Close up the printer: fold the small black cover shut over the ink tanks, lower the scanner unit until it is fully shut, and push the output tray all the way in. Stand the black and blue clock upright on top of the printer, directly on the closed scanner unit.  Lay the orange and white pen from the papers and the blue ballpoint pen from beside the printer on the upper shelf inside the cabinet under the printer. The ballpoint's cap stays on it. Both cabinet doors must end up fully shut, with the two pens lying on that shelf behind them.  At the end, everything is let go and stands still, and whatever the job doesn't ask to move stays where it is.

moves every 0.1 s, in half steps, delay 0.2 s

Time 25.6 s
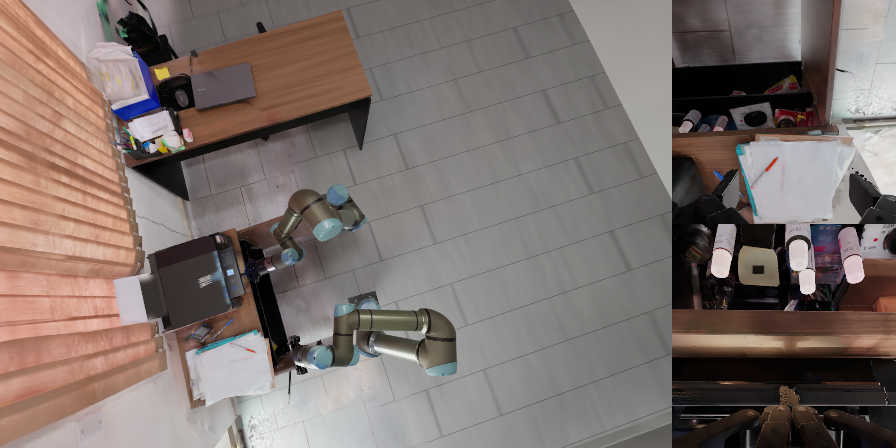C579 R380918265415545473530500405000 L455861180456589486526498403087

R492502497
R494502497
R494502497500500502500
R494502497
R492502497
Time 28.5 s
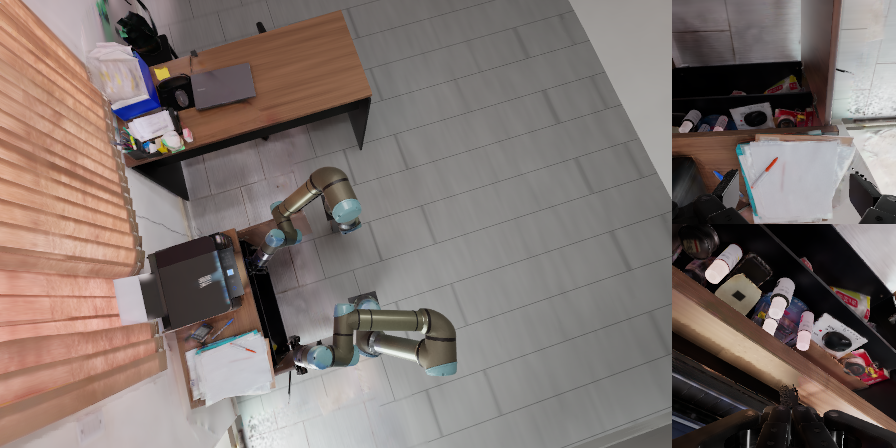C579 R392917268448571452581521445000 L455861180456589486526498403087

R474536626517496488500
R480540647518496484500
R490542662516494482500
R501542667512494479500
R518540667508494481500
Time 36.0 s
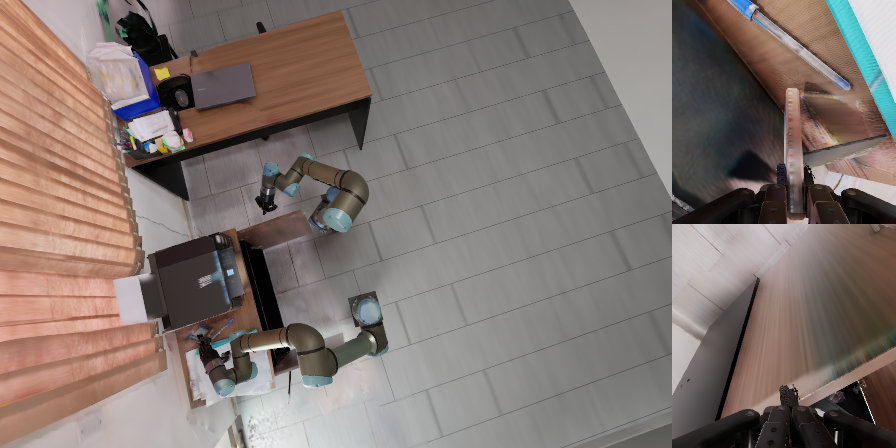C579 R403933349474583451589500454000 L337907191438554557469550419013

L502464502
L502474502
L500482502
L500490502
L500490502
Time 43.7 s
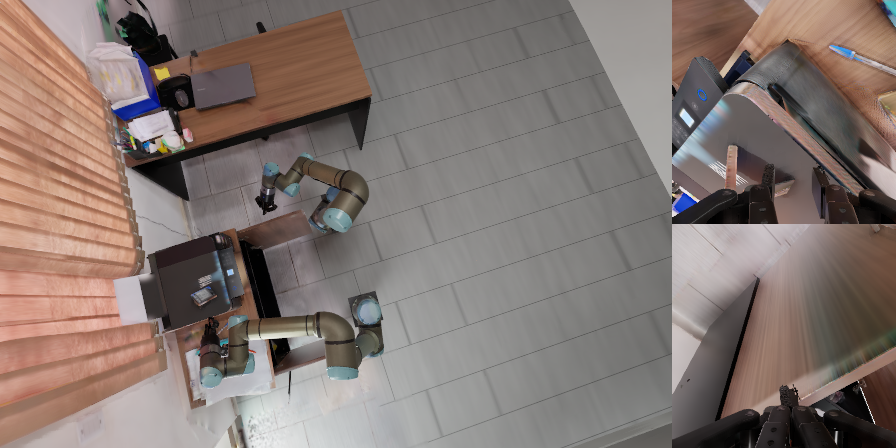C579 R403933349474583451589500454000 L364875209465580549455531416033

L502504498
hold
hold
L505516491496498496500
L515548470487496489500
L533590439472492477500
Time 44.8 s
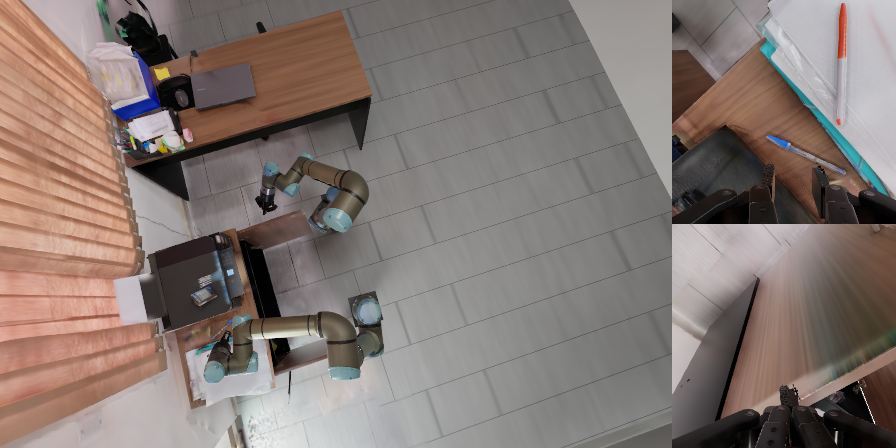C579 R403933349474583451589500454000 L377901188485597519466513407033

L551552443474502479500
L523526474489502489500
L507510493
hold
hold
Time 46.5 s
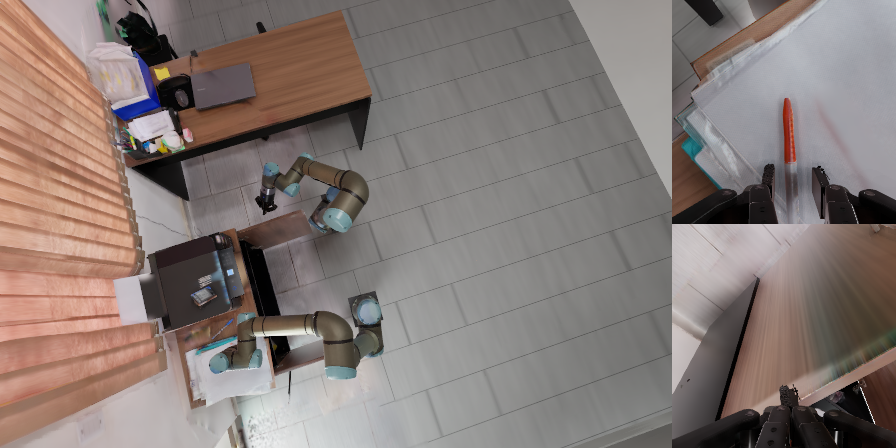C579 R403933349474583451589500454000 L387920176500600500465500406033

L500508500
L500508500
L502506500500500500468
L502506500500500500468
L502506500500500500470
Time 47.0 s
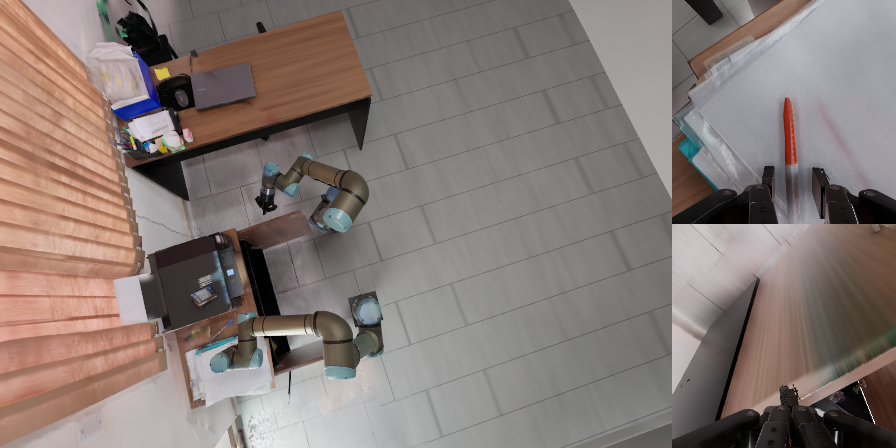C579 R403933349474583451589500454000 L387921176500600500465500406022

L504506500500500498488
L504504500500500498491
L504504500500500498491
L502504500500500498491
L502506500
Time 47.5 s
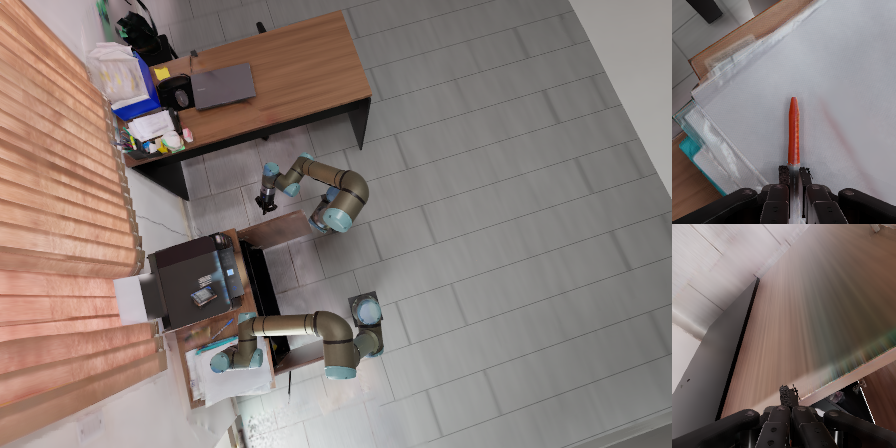C579 R403933349474583451589500454000 L387921176500600500465500406010

L502506500
L502506500
L502504500
L502498500
L502492500
L502482500
L500472500
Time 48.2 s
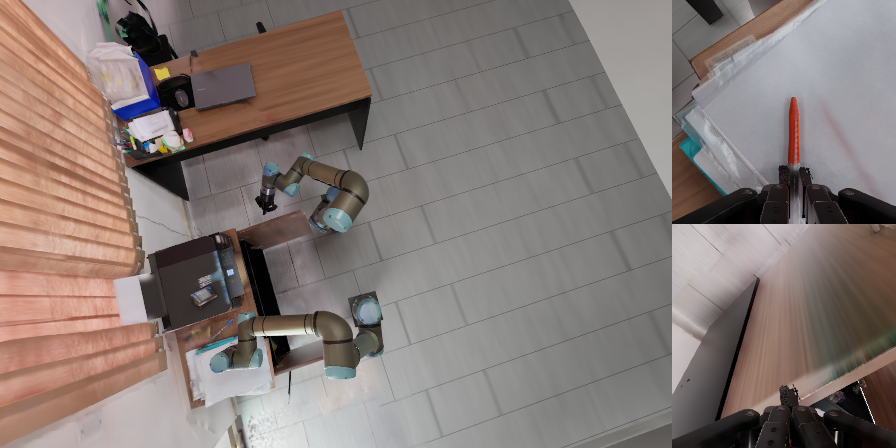C579 R403933349474583451589500454000 L388920176501600500465500406010

L500476500
L500474500
L500472500
L500462500
L500462500
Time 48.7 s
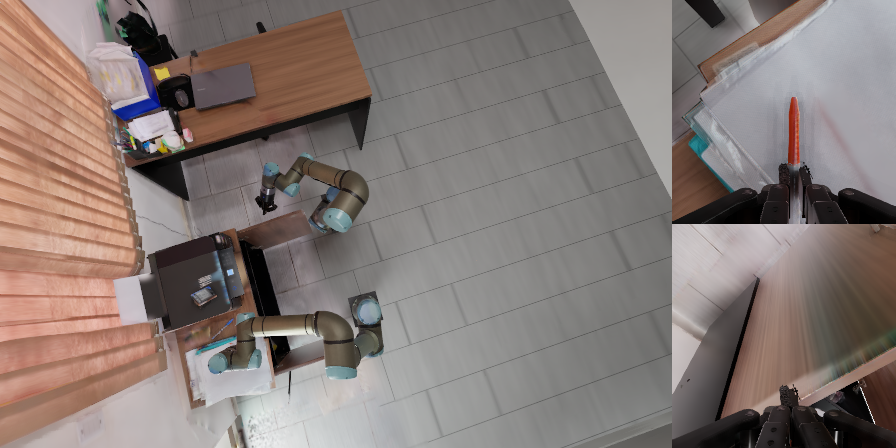C579 R403933349474583451589500454000 L388915176501600500465501406010

L500474500
L500488500
hold
hold
L503500510498504502491
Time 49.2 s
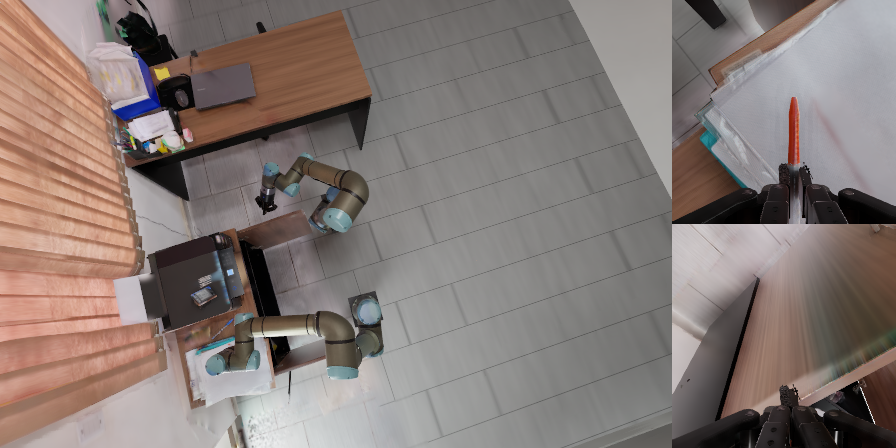C579 R403933349474583451589500454000 L388911176501600500465500406010

L506506541494512503491
L513514584487524505491
L524524623481534506491
L539530651477542508491
L556536665475550511491
L572538671472554513491
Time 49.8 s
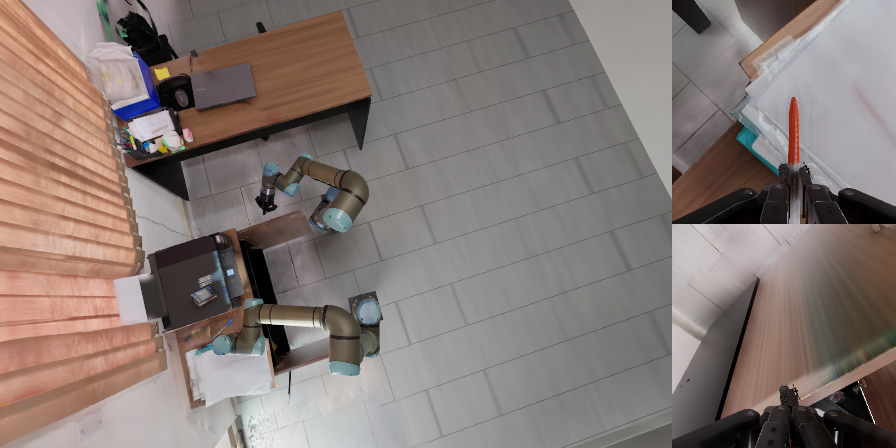C579 R403933349474583451589500454000 L393916200495599488445488417010

L586542665472558517491
L596542650472556519491
L602540628475556521491
L599536606477552522491
L589532582484548520491
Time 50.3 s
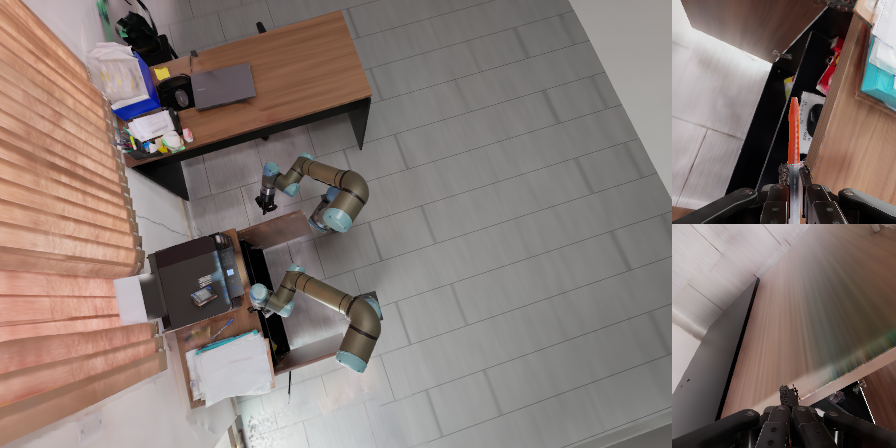C579 R403933349474583451589500454000 L411924231476594475421466449010

L576528561486540519491
L558522541490530515491
L536514524493518509491
L515506510498508504491
hold
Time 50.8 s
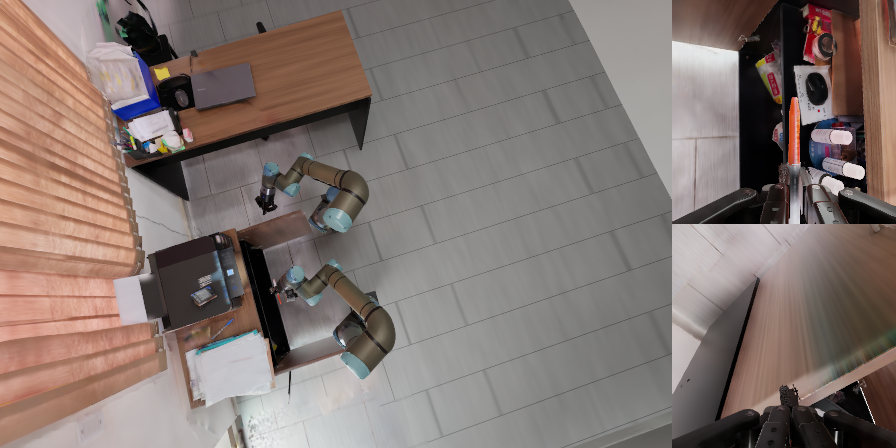C579 R403933349474583451589500454000 L427930245456586475416451478010

hold
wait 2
L496504502
L481514508
L462532516502500500491
L439550525504500502491
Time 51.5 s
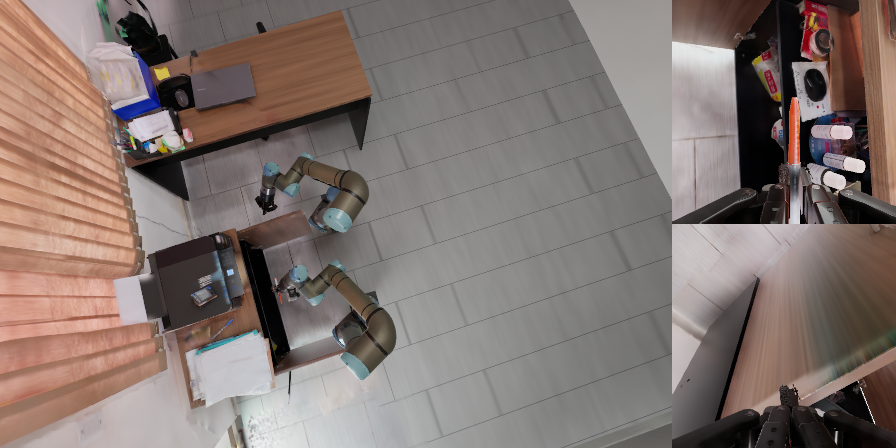C579 R403933349474583451589500454000 L426931245456586476416451479010

L424572528506500503491
L413592526506500503491
L407612518506500501491
L406628510506500503491
L412642496
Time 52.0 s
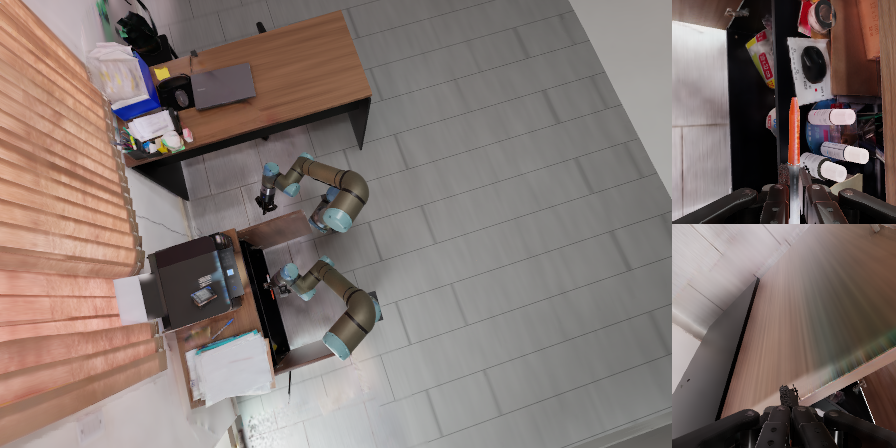C579 R403933349474583451589500454000 L409948251454586479417450477010

L421650485506500505491
L432652474
L447646468506500505491
L462634464
L476616463504502504491
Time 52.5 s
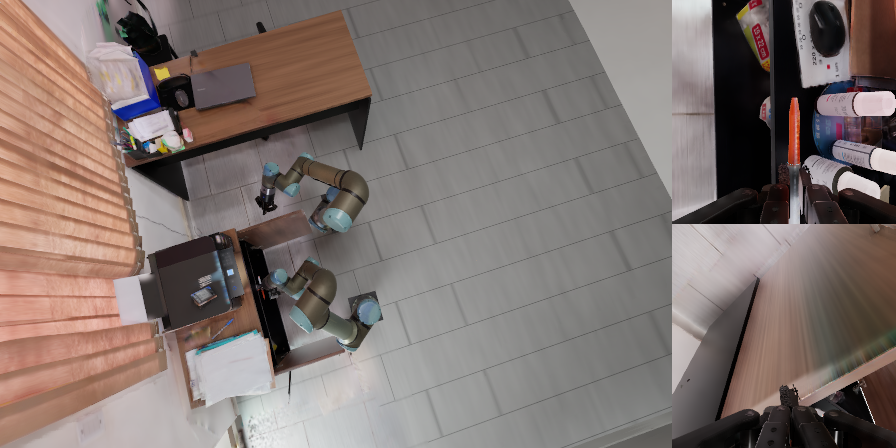C579 R403933349474583451589500454000 L391983247451586483418448475010

L483588468
L492558479
L497526492
L500508498
hold
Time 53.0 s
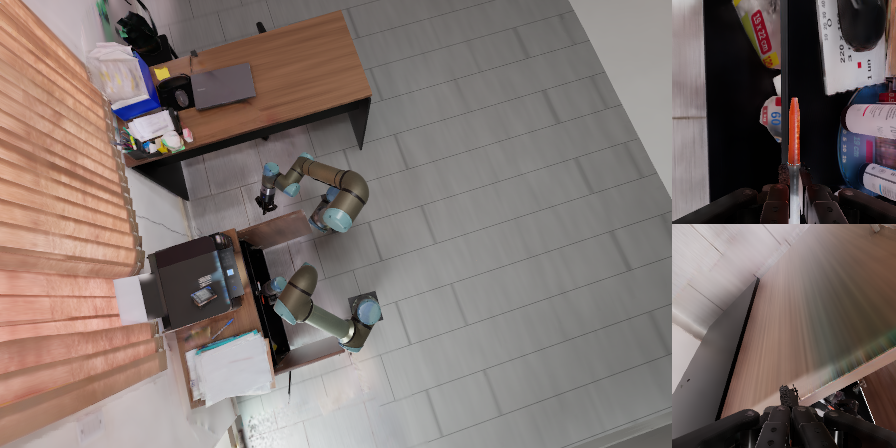C579 R403933349474583451589500454000 L389998241450585484419447475010

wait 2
L490506497
L481510494
L473514491
L473516491
L473516491
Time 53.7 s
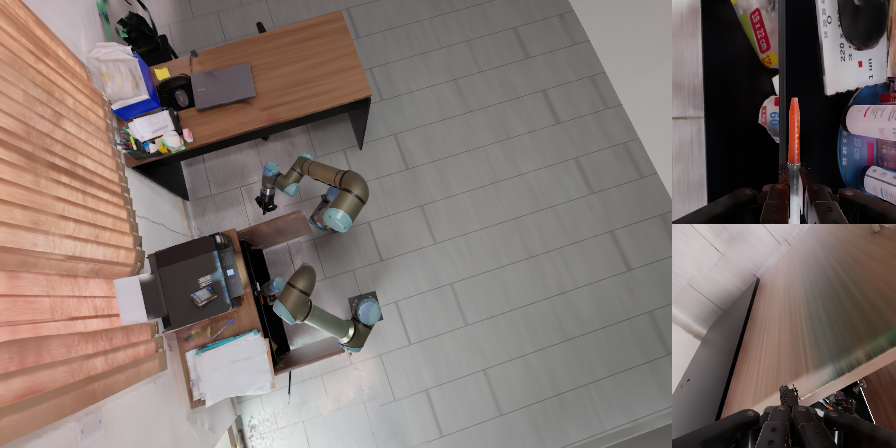C579 R403933349474583451589500454000 L386999241450585484419447475010

L473516491
L475516491
L475518491
L477518491
L477518491
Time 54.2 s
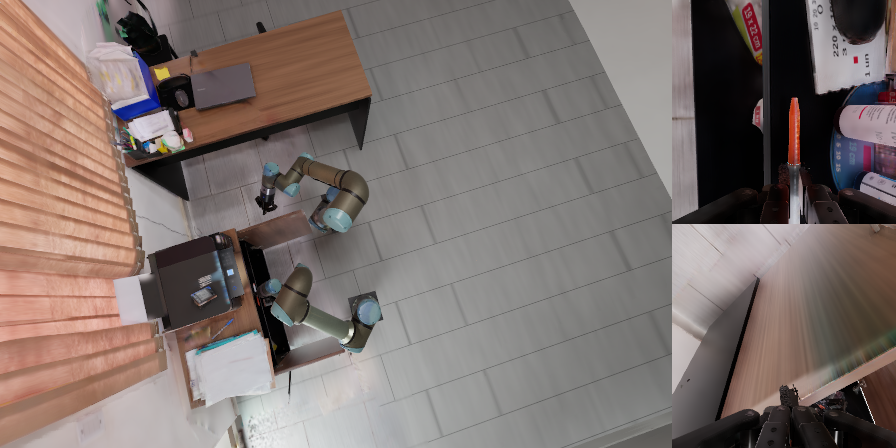C579 R403933349474583451589500454000 L380999239450585484419447475010

L481520492
L483520494
L487518494
L488514497
L494512497
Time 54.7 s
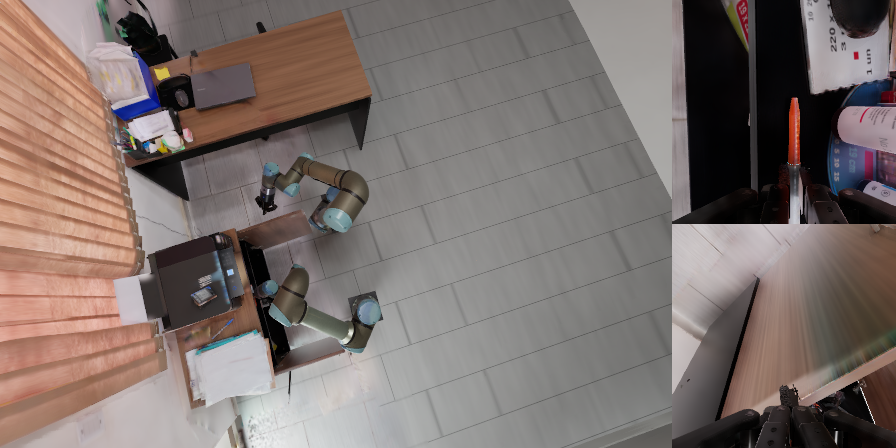C579 R403933349474583451589500454000 L375999237450585484419447475010

L498510500
L500506500500500500515
L500504500500500500515
L502502498500500500515
L500500500500500500500
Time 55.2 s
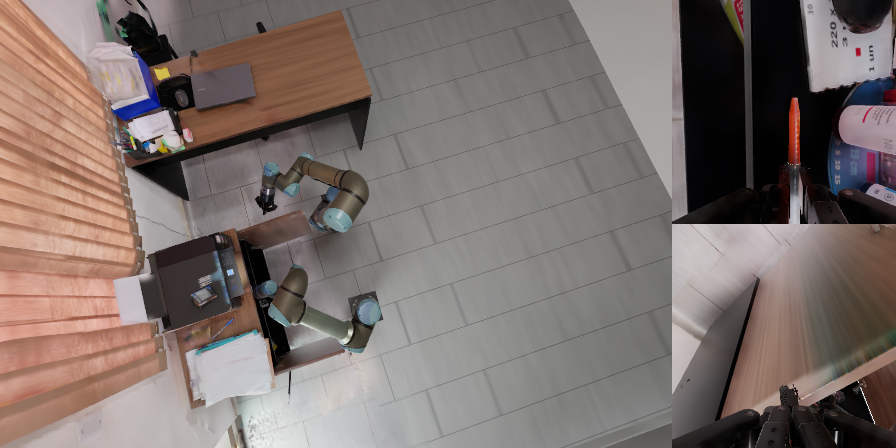C579 R403933349474583451589500454000 L373999237449584484420446474020

L500500500
L502498500
L494510501
L498508500500500498500
L498504500
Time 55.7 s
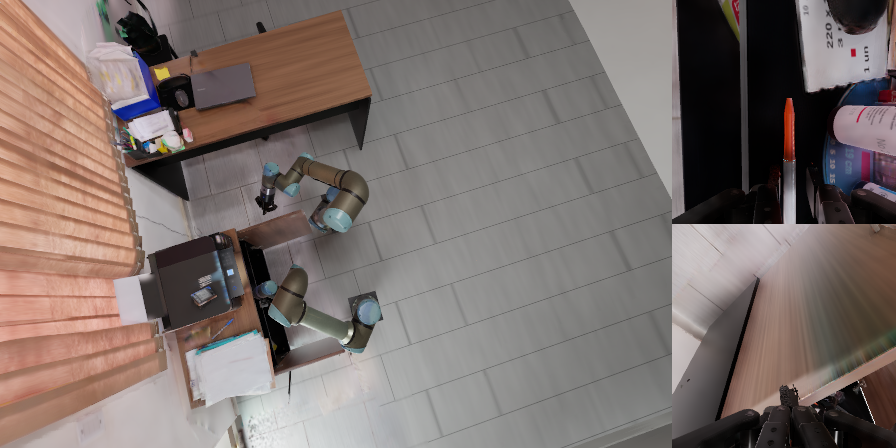C579 R403933349474583451589500454000 L373999237449584484420446474024

L500500500500500500500
L500500500
L500510498
L496510500
L500510500
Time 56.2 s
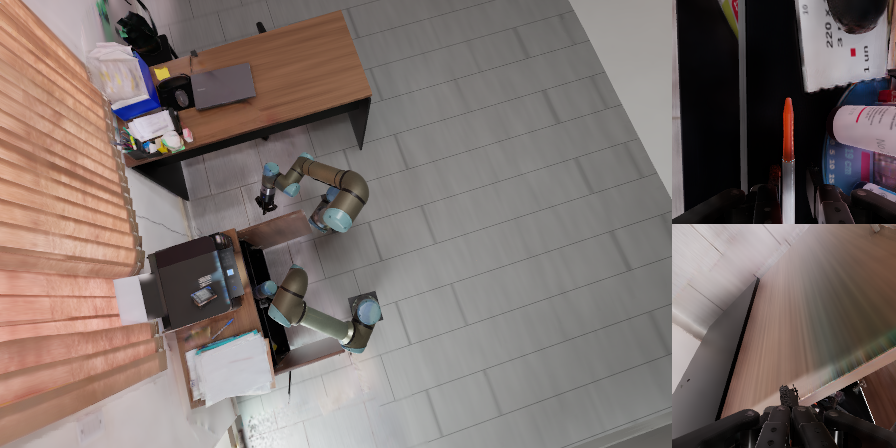C579 R403933349474583451589500454000 L373999237448584485420445474024

L506510499
L502510500
L506510499
L502510500
L506510499
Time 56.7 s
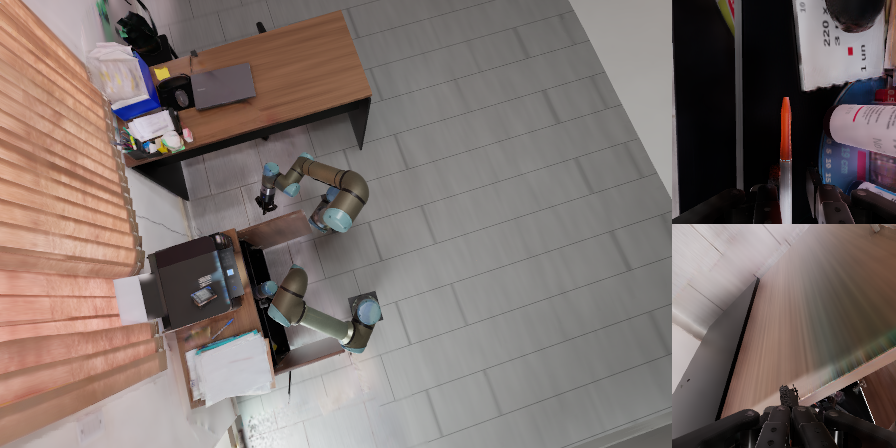C579 R403933349474583451589500454000 L372999237447583485421445474024

L502512500
L508510499
L502510500
L506510499
L504510500
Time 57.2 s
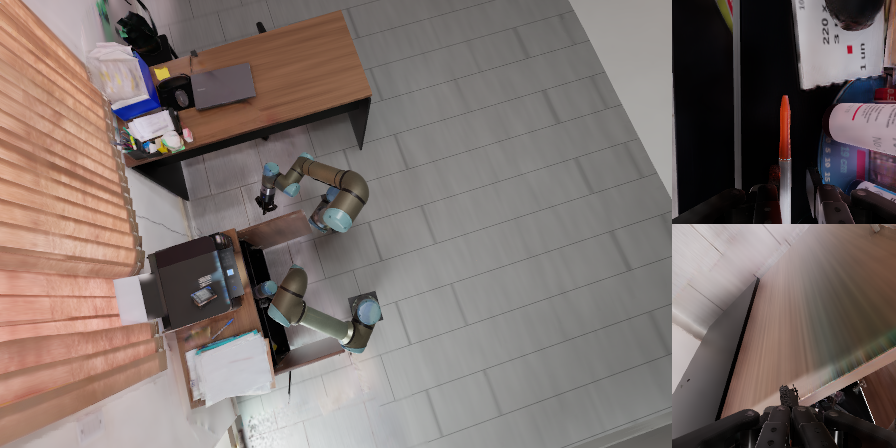C579 R403933349474583451589500454000 L372999237447583485421445474024

L506510499
L506510499
L504510500
L506510499
L506510499
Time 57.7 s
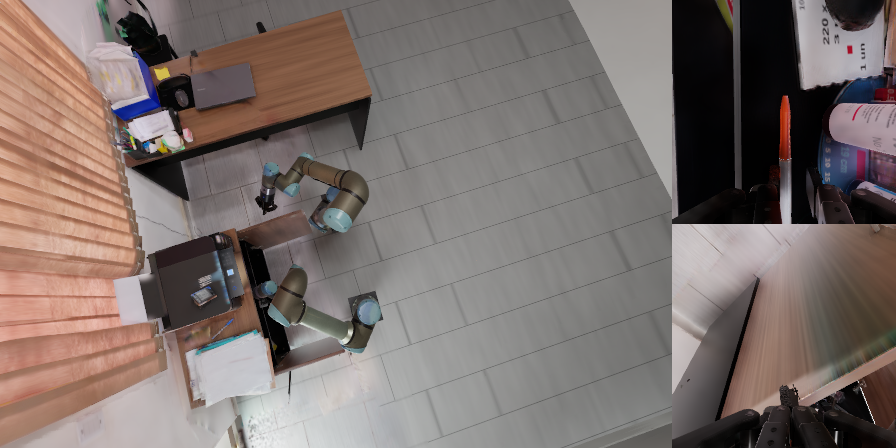C579 R403933349474583451589500454000 L372999237447583485421445474024

L506510499
L506510499
L504510498
L508510499
L504510500
L508510499
L504510500
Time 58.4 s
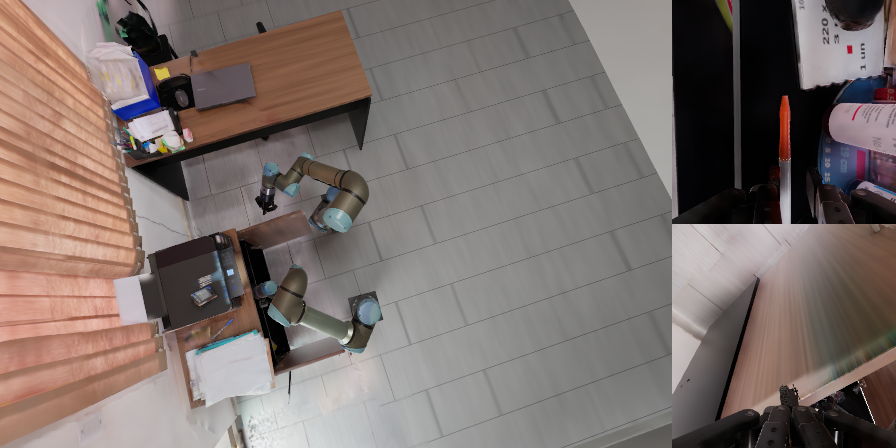C579 R403933349474583451589500454000 L372999237447583485421445474024

L506510499
L504512500
L506510501
L504510500
L506510499
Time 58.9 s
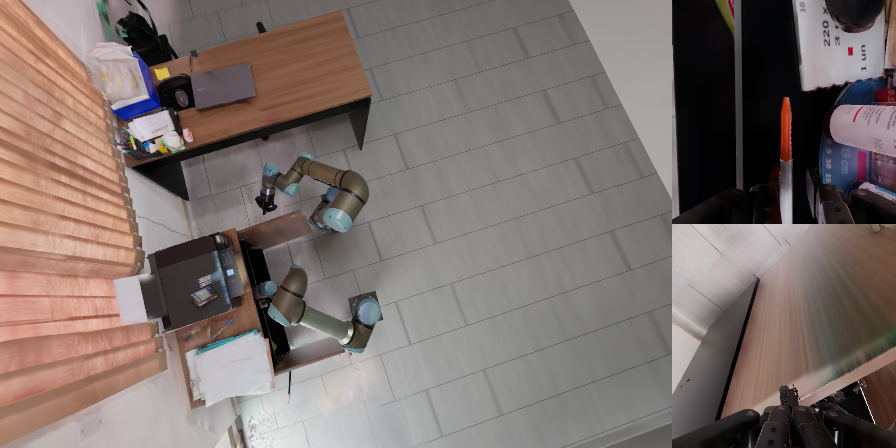C579 R403933349474583451589500454000 L372999237447583485421445474024

L504510500
L506510499
L502510500
L506510499
L502510500
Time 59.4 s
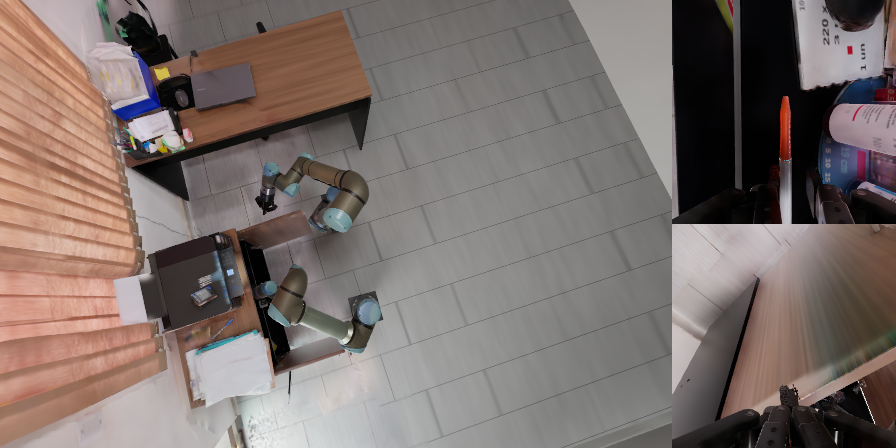C579 R403933349474583451589500454000 L372999237447583485421445474024

L506510499
L504512500
L504510500
L506510499
L506510499
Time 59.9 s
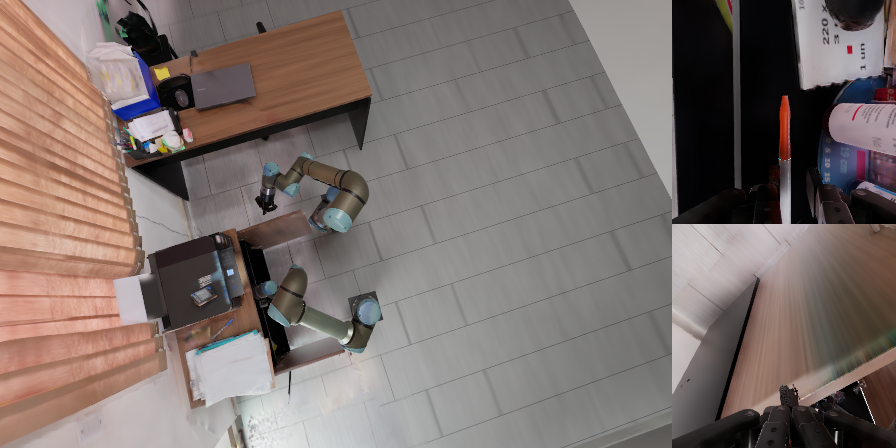C579 R403933349474583451589500454000 L372999237447583485421445474024

L506510501
L508510499
L504510500
L506510499
L504510500
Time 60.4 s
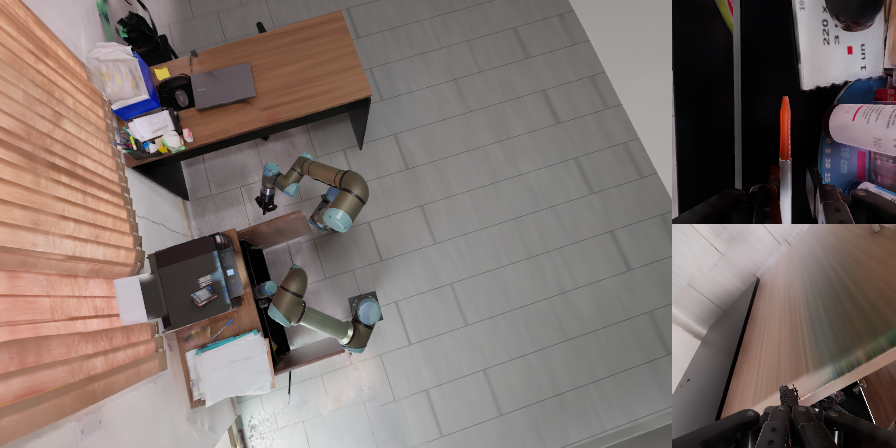C579 R403933349474583451589500454000 L372999237447583485421445474024

L506510499
L506512499
L506510499
L508510499
L504510500
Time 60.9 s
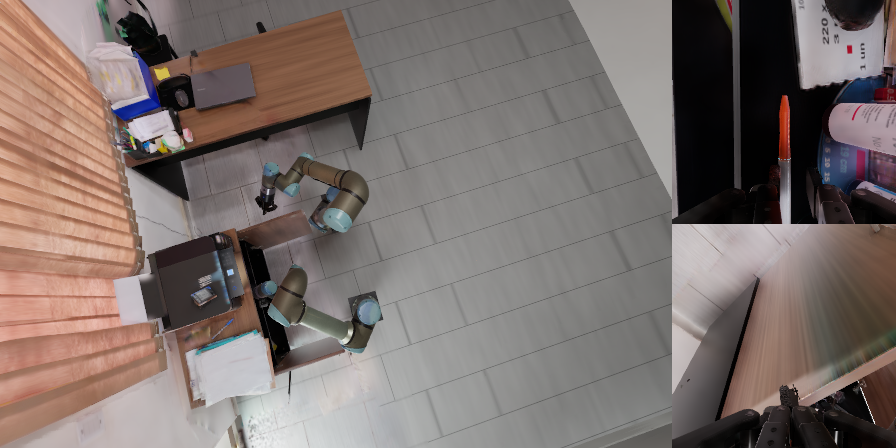C579 R403933349474583451589500454000 L372999237447583485421445474024

L506510499
L502510500
L506510499
L506510499
L506510501
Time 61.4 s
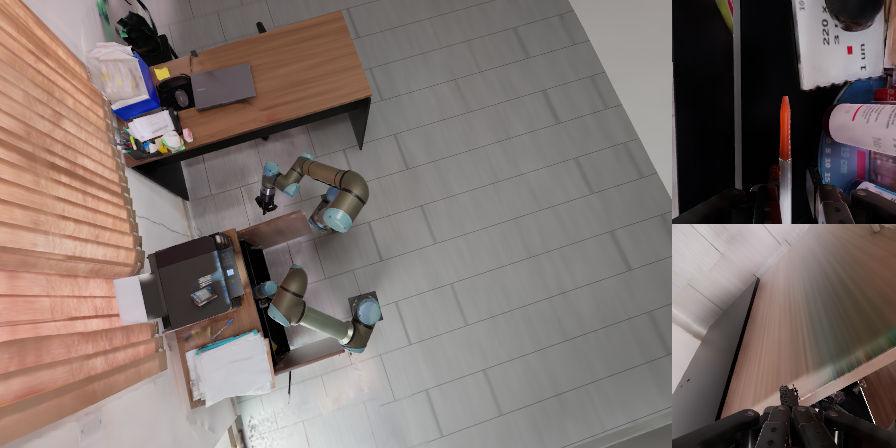C579 R403933349474583451589500454000 L372999237447583485421445474024

L506510499
L504510500
L506510499
L502510500
L506510499
L502510500
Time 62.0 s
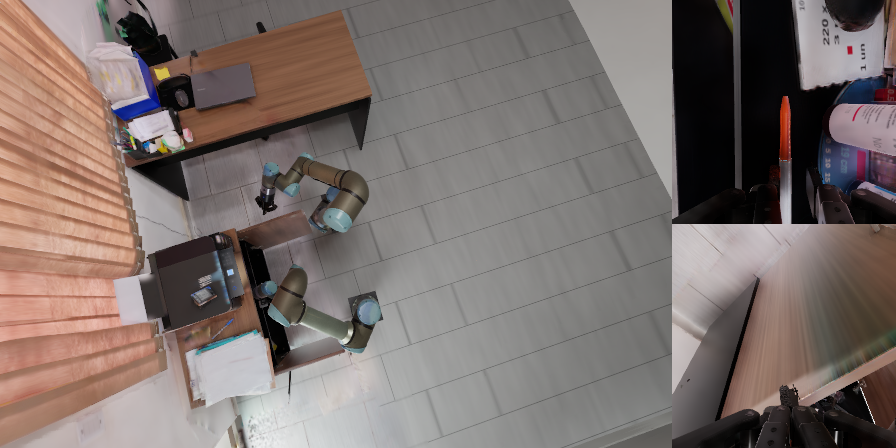C579 R403933349474583451589500454000 L372999237447584484421445474024

L508510499
L504512500
L506510501
L500514502
L508510499
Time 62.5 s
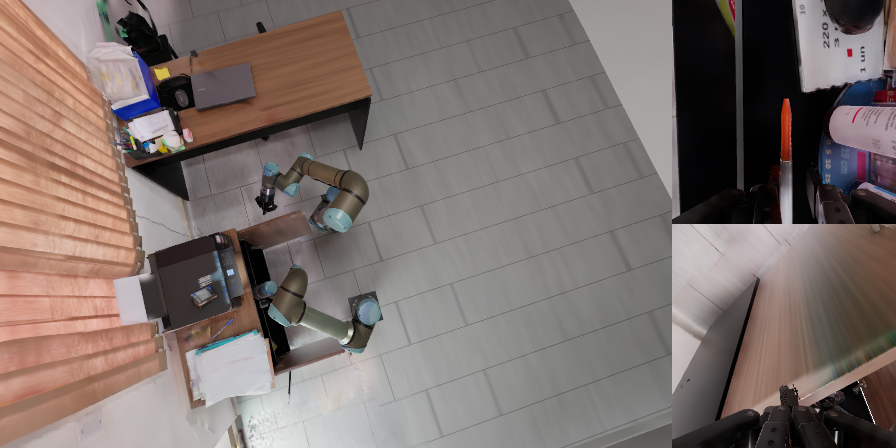C579 R403933349474583451589500454000 L372999237447583485421445474024

L502510502
L508510499
L502510500
L506510501
L502510500
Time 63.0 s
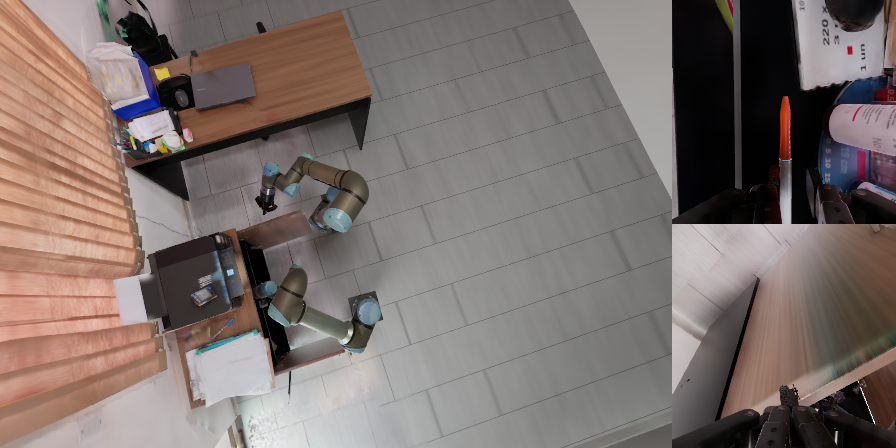C579 R403933349474583451589500454000 L372999237447583485421445474024

L506510501
L502512502
L506510499
L506510499
L510500501
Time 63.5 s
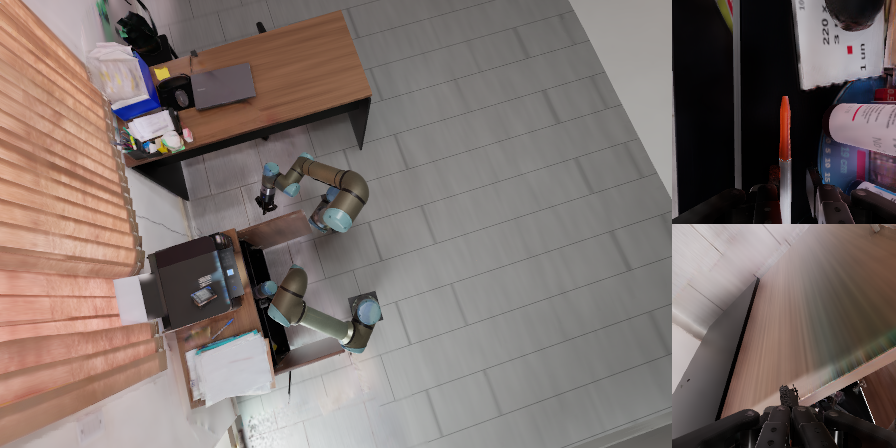C579 R403933349474583451589500454000 L372999237447583485421445474024

L514490502
L520480504
L517472506
L521476508
L525480509
L525482509
L521484508
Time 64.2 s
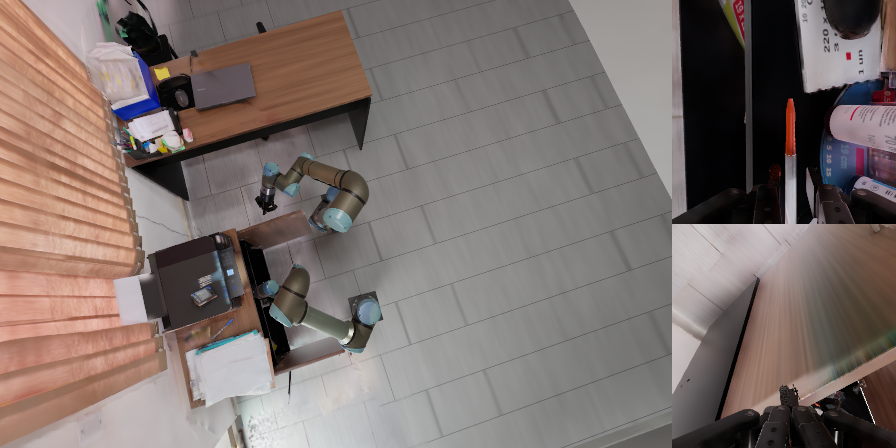C579 R403933349474583451589500454000 L377999238448584484420446474024

L515488506
L513488506
L513488506
L513488506
L511492505
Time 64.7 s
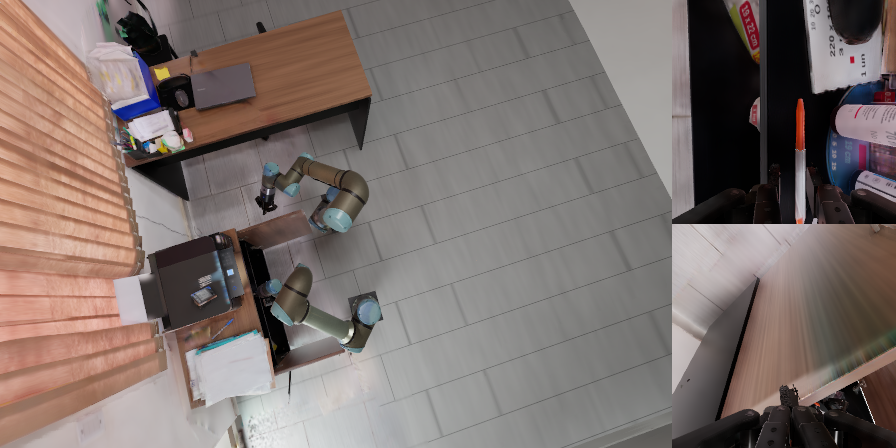C579 R403933349474583451589500454000 L381999239448584484420446474024

L515486506500500500506
L519482506500500500506
L521474506500500500506
L517472506
L509480505
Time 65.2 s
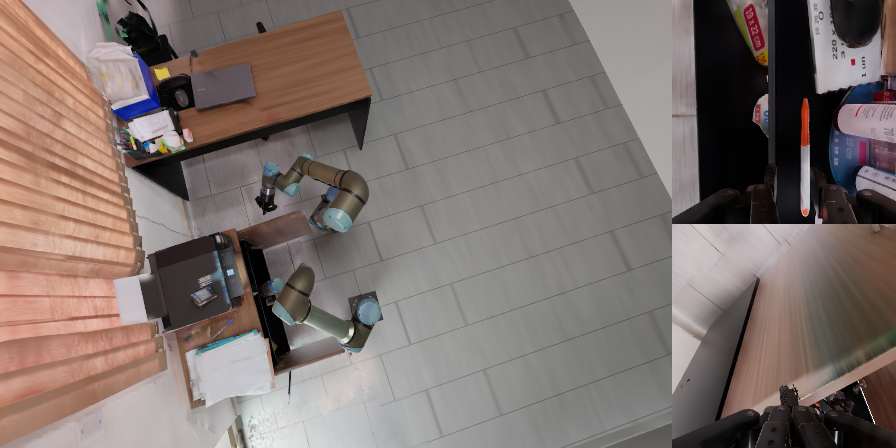C579 R403933349474583451589500454000 L385998240448584484420446474030

L504490502
hold
hold
L506492501500502496500
L518474498499512488500
L541448496501524476500
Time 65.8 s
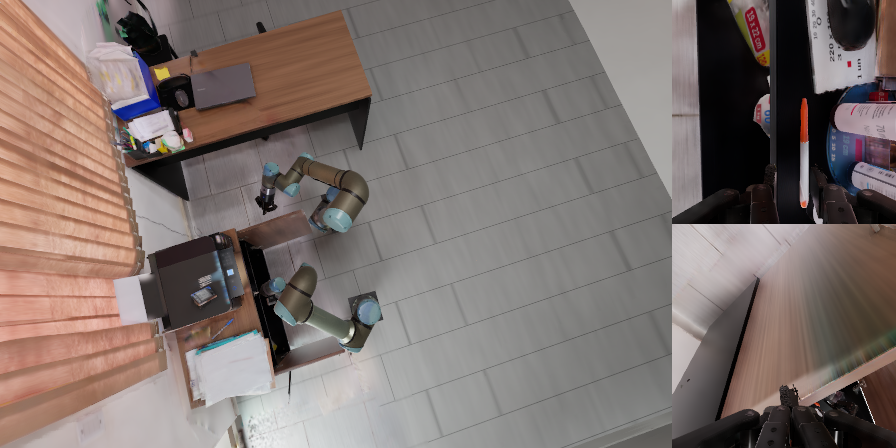C579 R403933349474583451589500454000 L386995241449584484420446474030

L565424493504534468500
L589406492510540463500
L610396490514544461500
L622396489518544464500
L622406491517540470500
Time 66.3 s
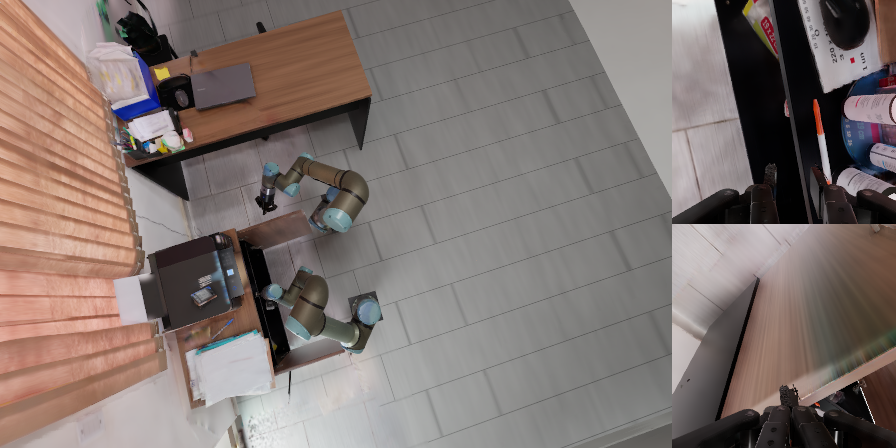C579 R403933349474583451589500454000 L405977239471596502404471498030

L603426493517532478500
L569452496512520485500
L532478498507508493500
L508494499
hold
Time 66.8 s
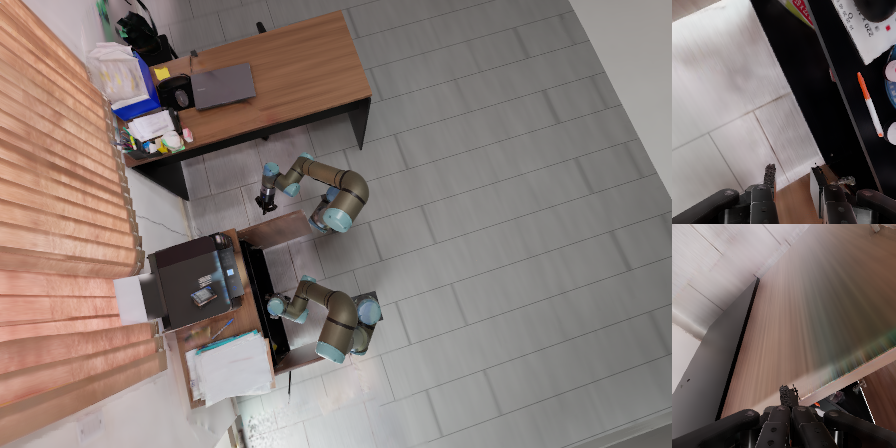C579 R403933349474583451589500454000 L422964238486598515402484514030

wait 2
L491482487504500500500
L471432453512498501500
L450364406524496503500
L446314369531496508500
L463306363531496511500
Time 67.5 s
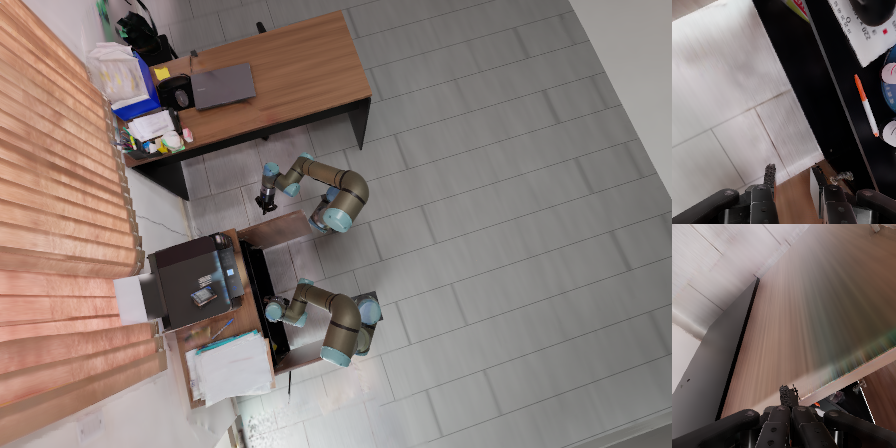C579 R403933349474583451589500454000 L418954231486597521402483512030

L483354398521496512500
L496426449509498507500
L499480488
hold
hold
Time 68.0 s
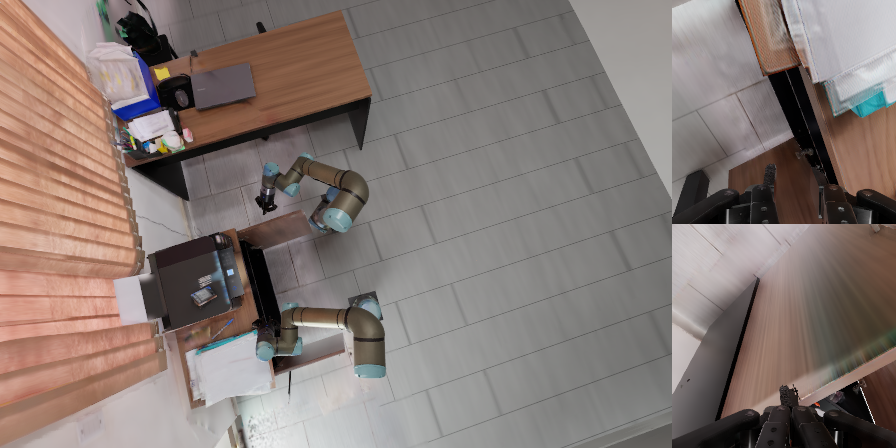C579 R403933349474583451589500454000 L413927212480592535403476507030

hold
L494498499
L480494498498504498500
L456492493496510498500
L435488489492516495500
L417486483491520495500
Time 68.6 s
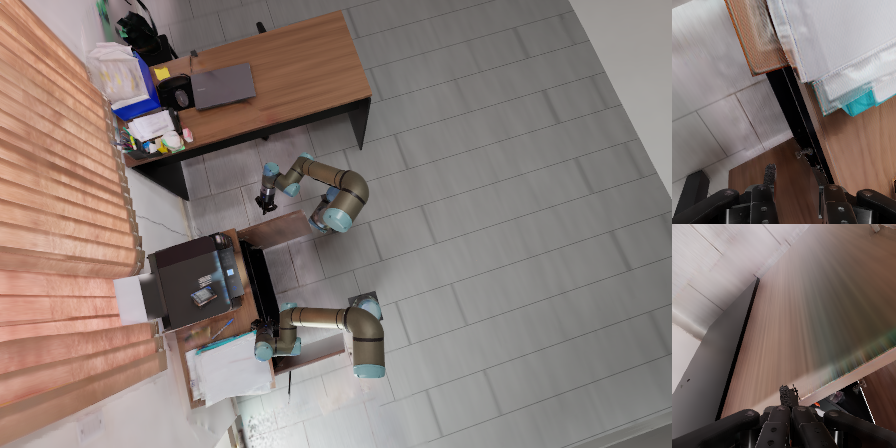C579 R403933349474583451589500454000 L410925211481592535403477509030

L404484479489524493500
L394486478489528493500
L392486476489530491500
L392488474491532491500
L396492472491534489500
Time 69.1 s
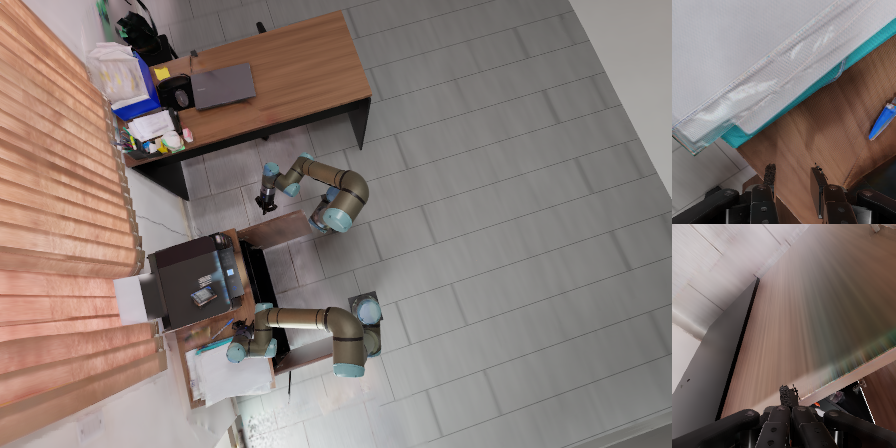C579 R403933349474583451589500454000 L388921207492595530406483530030

L402496473491536489500
L413498472491536487500
L424502473493536489500
L436506475495534489500
L450508478497530490500
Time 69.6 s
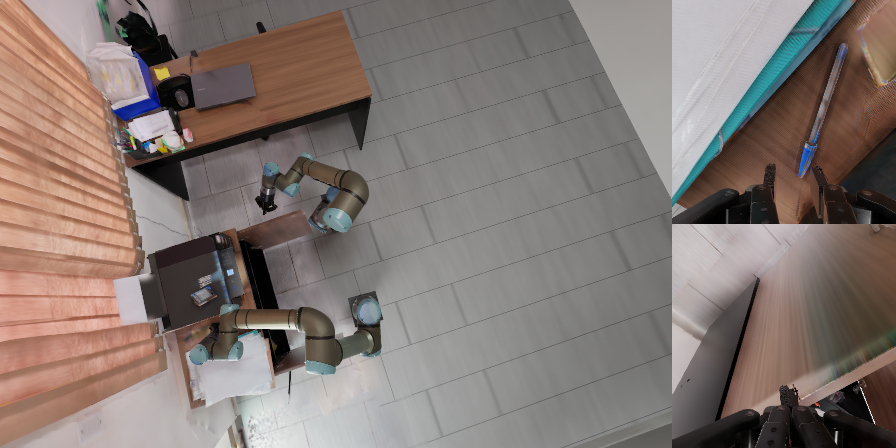C579 R403933349474583451589500454000 L367919201508597524417493555030

L460508479497526490500
L472510483499522492500
L479510486499516494500
L489508491500510496500
L494506495
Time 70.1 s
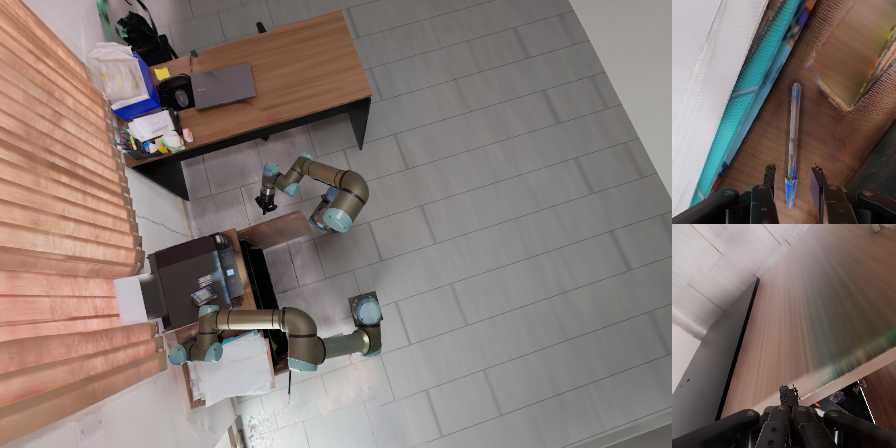C579 R403933349474583451589500454000 L358920197518596520429499571030

L500504498
L500504498
hold
hold
hold
hold
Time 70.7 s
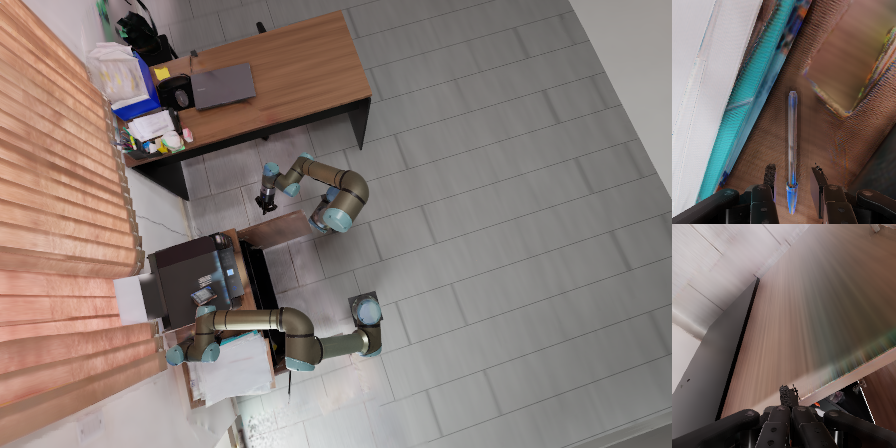C579 R403933349474583451589500454000 L357921197520596519430500572030

hold
L500508500
L498516500
L498526500
L498530498
L500532498
L500530498
L500526500
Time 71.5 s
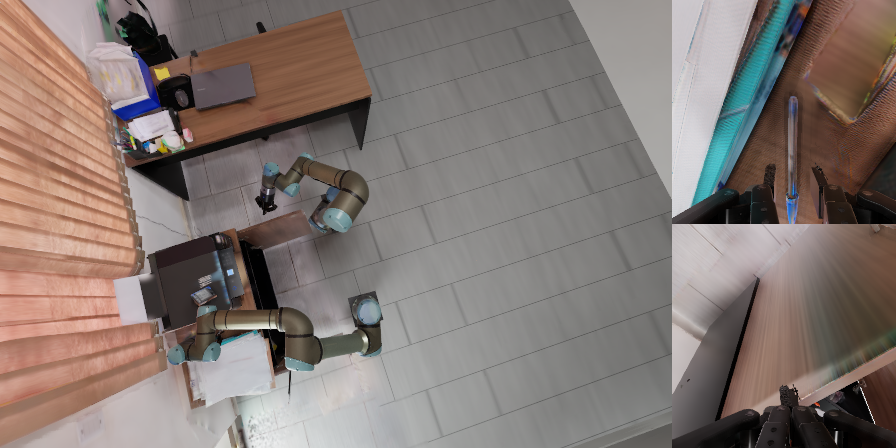C579 R403933349474583451589500454000 L357925196520596519431500572030

L500520500
L500514500
L500512500
L500508500
L500508500
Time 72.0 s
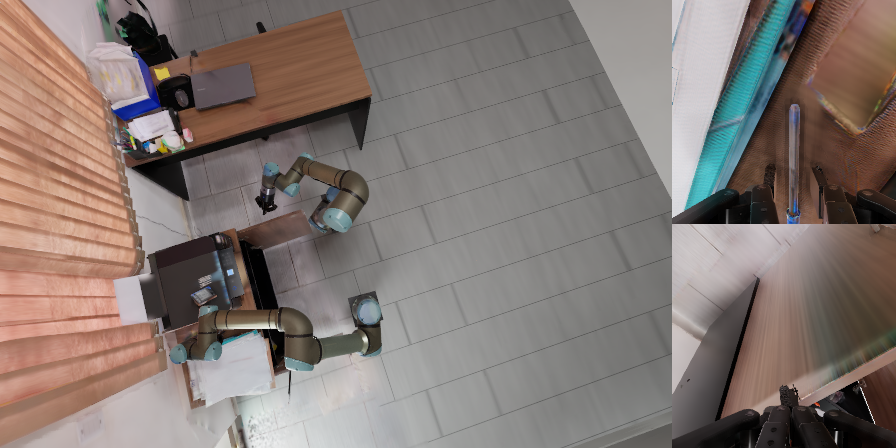C579 R403933349474583451589500454000 L357929196520596519431500572030

L502504500500500500470
L502504500500500500470
L502502500500500498472
L500500500500500500490
L500500500500500500494
